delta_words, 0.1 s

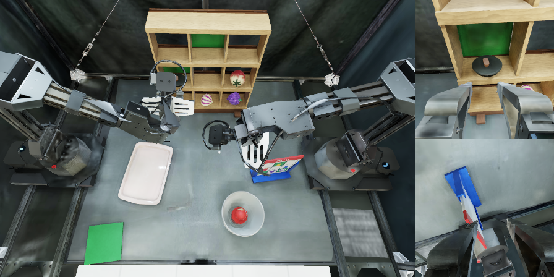R 161 527 247, 31 93 20, 8 -23 97, 34. L -108 532 447, 3 37 93, 100 3 -5, 31. Camera 723, 1 89 46, 100 -2 0

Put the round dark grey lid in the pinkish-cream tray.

R left 6 up 1 away 14 tipaway 4 cw 3 tipleft 4 open 1 L right 7 down 2 away 6 tipnear 1 ccw 3 tipright 1 close 1
